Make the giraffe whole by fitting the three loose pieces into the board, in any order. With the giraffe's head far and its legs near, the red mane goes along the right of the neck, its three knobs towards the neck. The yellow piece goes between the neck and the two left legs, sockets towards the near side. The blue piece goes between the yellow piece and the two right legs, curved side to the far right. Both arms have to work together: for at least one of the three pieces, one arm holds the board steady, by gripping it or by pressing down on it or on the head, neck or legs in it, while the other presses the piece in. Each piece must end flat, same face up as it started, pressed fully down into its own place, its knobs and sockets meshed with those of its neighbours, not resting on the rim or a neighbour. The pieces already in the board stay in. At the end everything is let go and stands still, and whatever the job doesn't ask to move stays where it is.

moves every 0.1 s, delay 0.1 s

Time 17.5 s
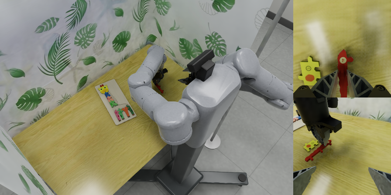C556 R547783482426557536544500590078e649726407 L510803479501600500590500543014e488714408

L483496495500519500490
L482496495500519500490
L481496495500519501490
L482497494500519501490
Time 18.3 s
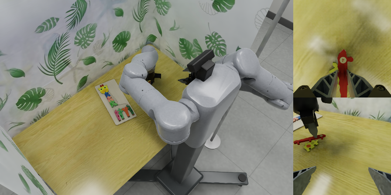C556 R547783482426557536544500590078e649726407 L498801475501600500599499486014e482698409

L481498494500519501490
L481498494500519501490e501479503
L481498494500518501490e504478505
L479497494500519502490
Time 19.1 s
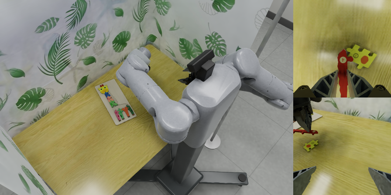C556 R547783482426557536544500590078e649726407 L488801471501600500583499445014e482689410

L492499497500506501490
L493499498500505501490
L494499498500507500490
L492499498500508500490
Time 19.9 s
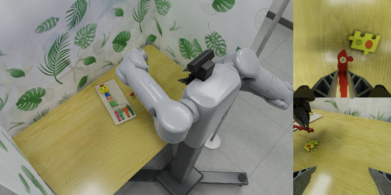C556 R547783482426557536544500590078e649726407 L483800470500600500569500428014e482686410

hold
hold
L492499498500508500490
L486499496500516500490
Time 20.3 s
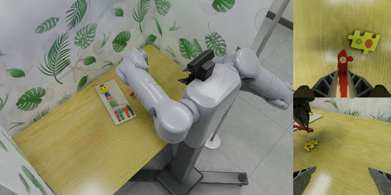C556 R547783482426557536544500590078e649726407 L483800469500600500567500426014e482686410

L482499495500519500490
L482500494500519500490
L481500494500518501490
L482499494500518501490
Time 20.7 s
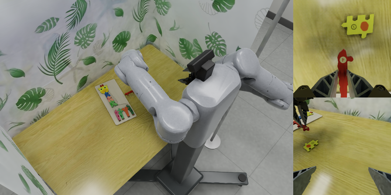C556 R547783482426557536544500590078e650726407 L476800468500600500541500409014e481684410

L483499493500519500490
L483500493499519500490e491501494
L482500493499518500490e491502494
L486501496501517499490
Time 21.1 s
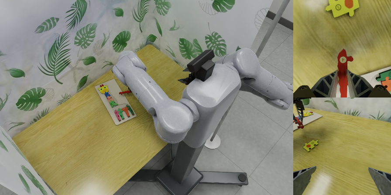C556 R547783482426557536544500590078e650726407 L470800465500600499514499401014e479684408

L483501494500518500490
L482500493500519500490
L482500494500518501490
L482500494500518501490
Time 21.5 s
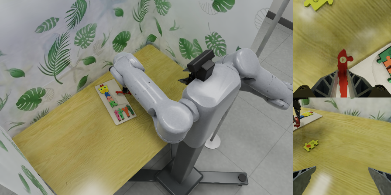C556 R547783482426557536544500590078e650726407 L464801463500600500485500401014e477684407

L483501495500519500490
L481500495500518500490
L482501494500518500490
L483502493500518500490
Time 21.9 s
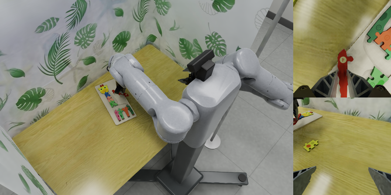C556 R547783482426557536544500590078e650726407 L458801461500600500458500409014e477684406

L483502493500518500490
L483502493500518500490
L489502495500510500490e493504495
L490502496500508500490e493505495
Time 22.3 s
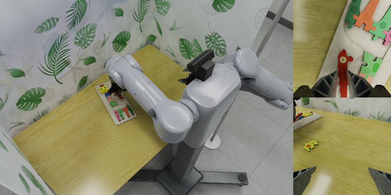C556 R547783482426557536544500590078e650726407 L452802458499600500438499422014e475684406

L492502498500511499490
L491502497500511500490
L493502497500506500490
L495502497500505500490
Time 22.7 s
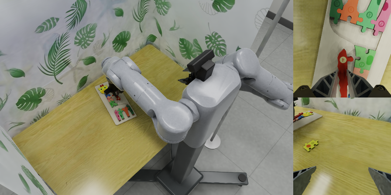C556 R547783482426557536544500590078e650726407 L449803458500600500427500431014e474686404

L494503497500507500490
L493504496500508500490
L492504496500508500490
L494503497500506500490
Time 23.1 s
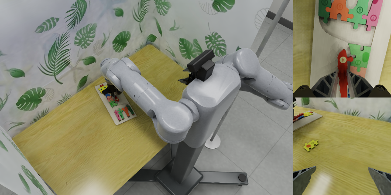C556 R547783482426557536544500590078e650726407 L447804457500600500419500441014e474687404

L497502498
hold
hold
hold
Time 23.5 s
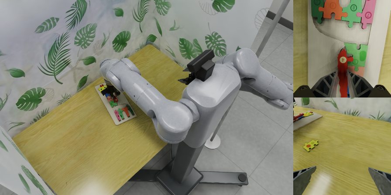C556 R547783482426557536544500590078e650726407 L446804457500600500418500442014e473687404

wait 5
L500503500
L500506500
L499507500
L500505500
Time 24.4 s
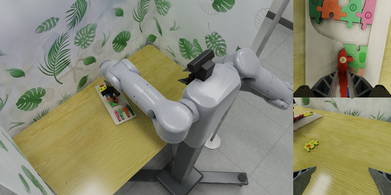C556 R547783482426557536544500590078e649726407 L446806456500600500418500442014e473688404

L500504500
L500503501
L500502501
hold
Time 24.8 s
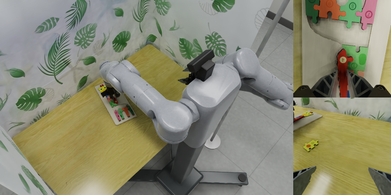C556 R547783482426557536544500590078e650726407 L446807456500600500419500442014e473690404

L501501501
L501501501
L501502501
L501502500
L501502500
L501502499
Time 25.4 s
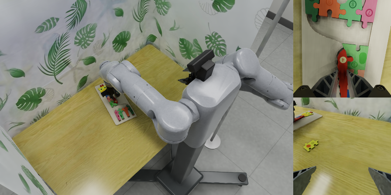C556 R547783482426557536544500590078e650726407 L446807457499600501418500442013e474690404

L502502499
L502502499
L502502499
L502502499
L502502499
L502502499
L502502499
L502502499
L502502499
L502502499
L502502499
L502502499
L502500499
L502497499
L501498499
L500498500
hold
